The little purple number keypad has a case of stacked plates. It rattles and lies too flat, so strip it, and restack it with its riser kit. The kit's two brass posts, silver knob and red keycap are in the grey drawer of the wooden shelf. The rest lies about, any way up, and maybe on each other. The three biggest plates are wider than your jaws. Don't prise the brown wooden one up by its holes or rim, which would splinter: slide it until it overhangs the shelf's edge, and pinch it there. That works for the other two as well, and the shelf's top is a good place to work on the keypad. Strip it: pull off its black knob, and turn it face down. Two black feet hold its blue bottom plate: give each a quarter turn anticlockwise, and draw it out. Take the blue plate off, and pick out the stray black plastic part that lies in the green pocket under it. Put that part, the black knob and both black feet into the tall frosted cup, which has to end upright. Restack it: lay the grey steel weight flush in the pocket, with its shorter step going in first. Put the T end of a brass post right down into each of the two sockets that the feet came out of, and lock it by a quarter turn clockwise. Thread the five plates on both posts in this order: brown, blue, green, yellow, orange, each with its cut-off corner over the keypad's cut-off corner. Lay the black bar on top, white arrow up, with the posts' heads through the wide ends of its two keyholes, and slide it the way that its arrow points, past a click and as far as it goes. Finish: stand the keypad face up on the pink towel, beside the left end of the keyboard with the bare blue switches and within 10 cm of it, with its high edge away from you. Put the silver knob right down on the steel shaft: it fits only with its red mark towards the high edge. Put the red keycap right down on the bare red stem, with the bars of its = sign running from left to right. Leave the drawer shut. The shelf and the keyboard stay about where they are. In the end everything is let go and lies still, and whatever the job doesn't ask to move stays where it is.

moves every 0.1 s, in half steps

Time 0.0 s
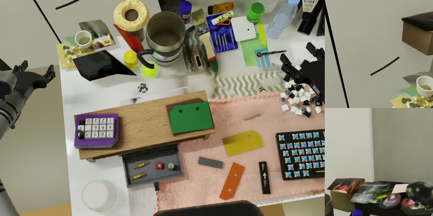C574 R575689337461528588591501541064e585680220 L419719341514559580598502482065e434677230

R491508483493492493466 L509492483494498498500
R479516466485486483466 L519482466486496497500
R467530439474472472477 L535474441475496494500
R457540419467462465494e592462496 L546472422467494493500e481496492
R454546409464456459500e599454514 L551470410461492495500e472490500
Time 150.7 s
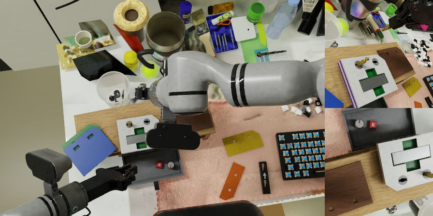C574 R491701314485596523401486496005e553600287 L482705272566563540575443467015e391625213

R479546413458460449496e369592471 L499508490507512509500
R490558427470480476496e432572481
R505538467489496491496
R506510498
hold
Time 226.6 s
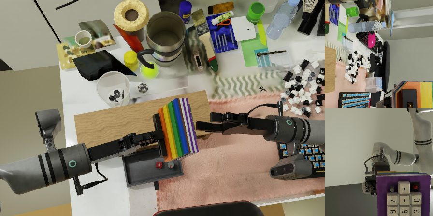C574 R520673292405470503531405503063e597673244 L498674286591526532525403505018e430602270

R455496468499502508500 L504492500
R465492485 L504494500
R471492494 L504494500
R474494498e483508493 L504494500
R486496499 L502494500
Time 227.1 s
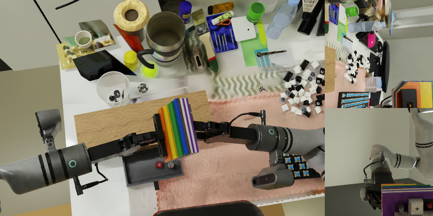C574 R510672288406466504534406503063e592677238 L498674286591525532525403505018e430602270

R496498500 L502494500
L502494500
L502496500
L502496500
L502496500
L502496500
L502496500
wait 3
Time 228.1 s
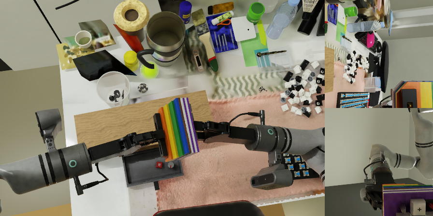C574 R510672288406466504534406503063e591677238 L498673286591525532525403505018e430602270

R500500500500500500460
R500500500500500500460
R498504498500500498460
R498504498500500498460 L502496500
R498504498500498498460 L502496500
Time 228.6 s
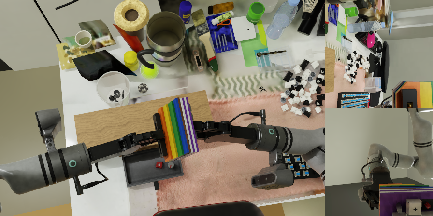C574 R510671288406465504535406503053e592677237 L498673286591525532525403505019e430602270

R498504498
R498504498
R498504498
R498504498
R498504496
R498504496
R498504498
R498504498
R498504496
R498504496
R498504498
R498504498
R498504496
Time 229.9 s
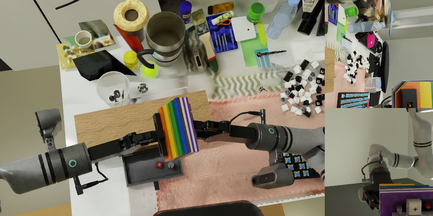C574 R510671288406466504535406503053e592677238 L498673286591525532525403505019e430602270

R498504496 L502498498500500498514
R498504498 L502498498500500498514
R498504498 L500500500498500500511
L498504500
L498506500
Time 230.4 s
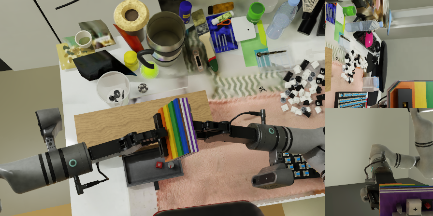C574 R510672288406466504534406504053e592677238 L498672286592524532524403505032e430602270

L498506500
L498506500
R507508489503494492490 L484502495
R517516483505488484490 L471498490
R534530477508480469490 L461496491
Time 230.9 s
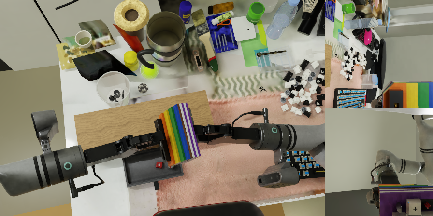C574 R512675285403475497525403504053e595675241 L496670284592522531522403505032e429601269

R546540474511474461490 L457500495
R556530473520466456490 L468516497498498506500
R560538471524460450490 L482516501498498506500
R560538477530460449490 L488518503498498506500
R559540481532460451490e519444565 L488520503498496506500
